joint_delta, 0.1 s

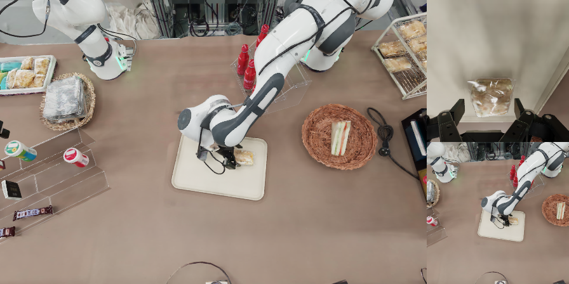R joints -37 58 -18 -69 39 98 32, 506 -416 36, 9 53 -84, -99 15 -1, 74. Camera 806 -494 950, -37 -3 -93, 0 100 -4

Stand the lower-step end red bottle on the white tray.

R523396467431465476492488
